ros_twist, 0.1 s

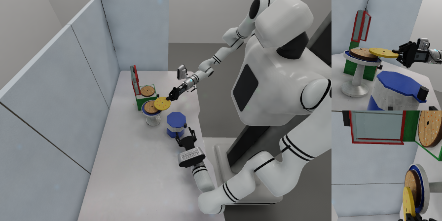R 366 -126 148, 73 67 -10, -7 -8 -99, 6. L 287 43 89, 22 -96 -19, -92 -27 28, 62. Camera 375 431 730, 0 -64 -77, -100 -1 0

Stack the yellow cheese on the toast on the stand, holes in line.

right_twist: {linear: {x: 0.066, y: -0.035, z: 0.004}, angular: {x: 0.01, y: -0.06, z: -0.23}}
right_gripper: {position: 0.000}
left_twist: {linear: {x: 0.000, y: 0.000, z: 0.000}, angular: {x: 0.00, y: 0.00, z: 0.00}}
left_gripper: {position: 0.062}
